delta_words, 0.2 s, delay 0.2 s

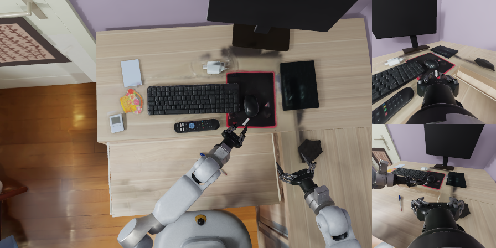R 397 1327 74, -27 61 75, 94 0 34, 102. L 241 1403 218, 57 48 67, 76 1 -65, 26. Camera 1509, 0 99 15, 100 0 0

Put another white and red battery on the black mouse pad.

L left 16 up 24 near 20 tipaway 0 open 1
